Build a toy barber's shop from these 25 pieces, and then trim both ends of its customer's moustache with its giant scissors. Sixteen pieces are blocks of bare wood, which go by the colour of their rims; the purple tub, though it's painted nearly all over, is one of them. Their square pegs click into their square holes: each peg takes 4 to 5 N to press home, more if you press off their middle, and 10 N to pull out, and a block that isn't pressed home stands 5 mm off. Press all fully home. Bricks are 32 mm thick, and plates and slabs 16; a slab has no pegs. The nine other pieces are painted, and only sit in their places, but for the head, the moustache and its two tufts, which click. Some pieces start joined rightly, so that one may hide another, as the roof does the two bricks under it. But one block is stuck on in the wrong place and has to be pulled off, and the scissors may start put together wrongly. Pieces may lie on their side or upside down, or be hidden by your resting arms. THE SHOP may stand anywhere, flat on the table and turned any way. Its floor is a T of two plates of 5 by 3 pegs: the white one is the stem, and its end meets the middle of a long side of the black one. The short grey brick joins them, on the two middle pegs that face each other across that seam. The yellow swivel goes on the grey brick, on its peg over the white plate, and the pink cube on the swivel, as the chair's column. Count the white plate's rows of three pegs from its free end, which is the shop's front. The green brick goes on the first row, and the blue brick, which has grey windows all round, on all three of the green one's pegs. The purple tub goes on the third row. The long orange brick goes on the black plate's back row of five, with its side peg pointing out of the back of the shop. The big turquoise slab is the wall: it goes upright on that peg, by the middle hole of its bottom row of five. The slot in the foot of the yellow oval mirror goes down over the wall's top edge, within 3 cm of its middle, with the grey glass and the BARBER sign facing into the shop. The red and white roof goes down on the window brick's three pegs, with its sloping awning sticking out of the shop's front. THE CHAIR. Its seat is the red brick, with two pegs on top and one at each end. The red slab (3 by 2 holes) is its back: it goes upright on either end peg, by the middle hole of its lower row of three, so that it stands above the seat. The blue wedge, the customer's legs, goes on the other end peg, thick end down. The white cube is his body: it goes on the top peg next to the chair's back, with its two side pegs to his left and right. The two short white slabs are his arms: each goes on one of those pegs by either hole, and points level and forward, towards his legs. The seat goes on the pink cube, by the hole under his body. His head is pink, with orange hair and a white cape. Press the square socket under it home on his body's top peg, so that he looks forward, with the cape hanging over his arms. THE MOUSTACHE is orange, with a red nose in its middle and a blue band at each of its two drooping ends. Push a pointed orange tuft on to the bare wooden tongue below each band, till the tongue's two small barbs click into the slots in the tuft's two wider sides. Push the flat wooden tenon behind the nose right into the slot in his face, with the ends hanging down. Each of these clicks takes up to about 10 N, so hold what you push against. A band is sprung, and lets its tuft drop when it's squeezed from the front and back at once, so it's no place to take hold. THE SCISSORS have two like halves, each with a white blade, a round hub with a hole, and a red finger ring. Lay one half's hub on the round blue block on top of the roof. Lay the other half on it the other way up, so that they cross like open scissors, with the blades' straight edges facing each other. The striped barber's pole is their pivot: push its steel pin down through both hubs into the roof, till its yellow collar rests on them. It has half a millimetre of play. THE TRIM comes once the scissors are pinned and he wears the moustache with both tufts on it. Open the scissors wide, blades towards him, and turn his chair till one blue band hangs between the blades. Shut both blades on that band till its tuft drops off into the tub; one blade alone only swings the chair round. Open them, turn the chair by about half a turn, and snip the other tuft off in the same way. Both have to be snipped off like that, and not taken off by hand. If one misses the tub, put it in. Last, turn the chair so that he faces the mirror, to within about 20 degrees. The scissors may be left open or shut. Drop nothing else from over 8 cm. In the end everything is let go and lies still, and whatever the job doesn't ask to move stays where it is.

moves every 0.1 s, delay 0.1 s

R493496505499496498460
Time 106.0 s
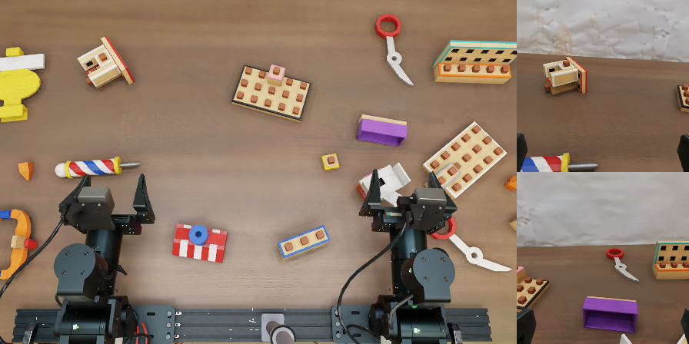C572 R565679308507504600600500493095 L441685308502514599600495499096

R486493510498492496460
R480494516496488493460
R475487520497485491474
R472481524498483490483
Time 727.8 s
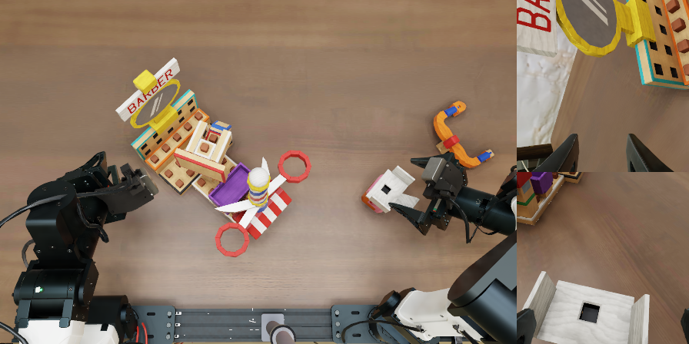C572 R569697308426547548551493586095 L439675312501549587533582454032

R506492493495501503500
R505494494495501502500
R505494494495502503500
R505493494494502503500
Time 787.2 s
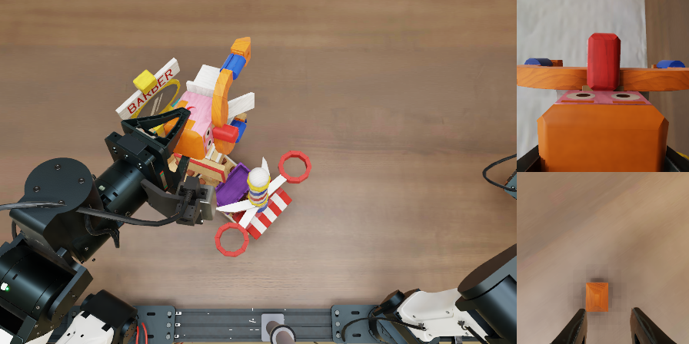C572 R638711312536583543579497439030 L480629308558525578500595470054

R490509493497500505500
R491509493497500505500
R491509494497500505500
R491509494497500504500
R491508494497500504500
R492508494497500504500
R492508494497500504500
R492508494497500504500
R492508494497500504500
R492508494497500504500
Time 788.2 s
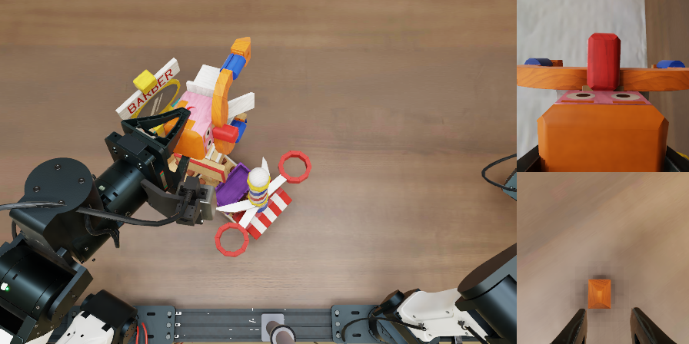C572 R638711311535584542580497439030 L480629308558525578500595470054

R493507495498500504500
R494505496499500503500
R496503498
R498501499
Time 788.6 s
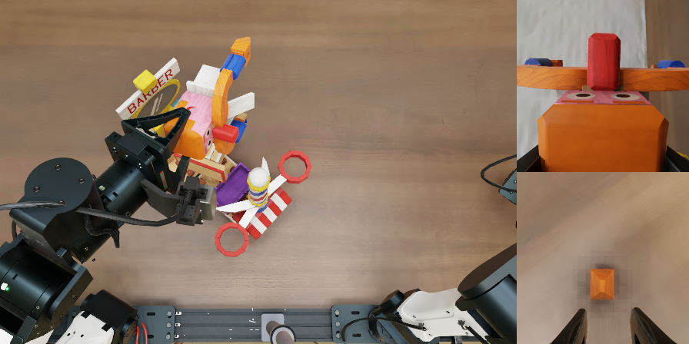C572 R636713310533585540580498439030 L480629308558525578500595470054

hold
hold
hold
R505502509502500500523
R511505517503500499523
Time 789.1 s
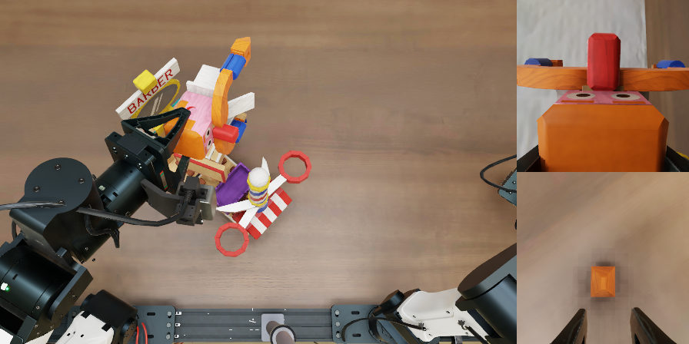C572 R636713310533586540580498440035 L480629308558525578500595470054

R514511520503500498513
R517508522504500496500
R517501520505500495500
R517498518505500494500
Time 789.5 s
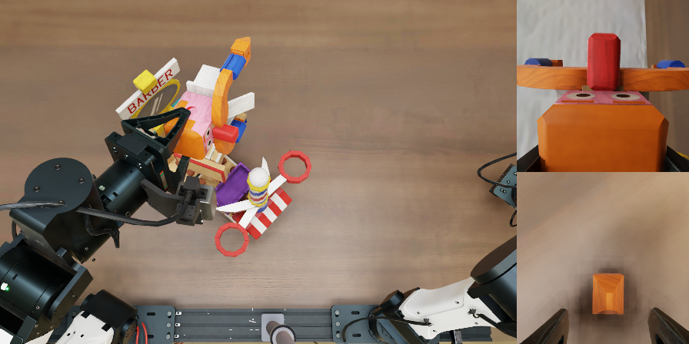C572 R636720312530588538580499440053 L480629308558525578500595470054

R517496517505500494500
R515495515505500495500
R512493513504500495500
R511490512504500495500
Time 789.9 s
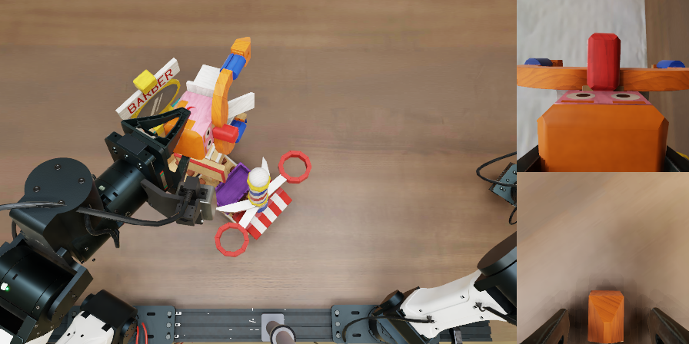C572 R638723314531587539580498440053 L480629308558525578500595470054

R509491510504500496500
R506494507503501497500
R504496506502501498500
R502499504
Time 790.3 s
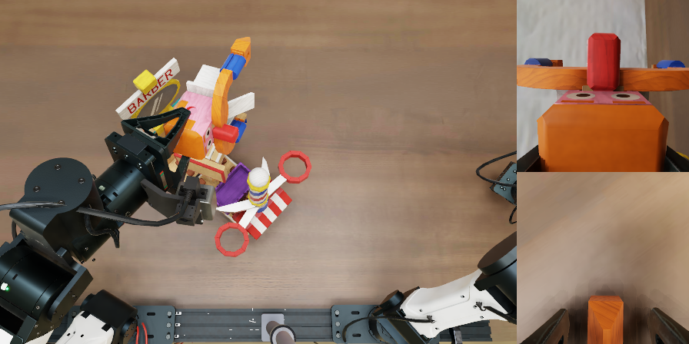C572 R639723314531586540580498440053 L480629308558525578500595470054

R500501502501500499500
R501501502
R501500502
R502498503
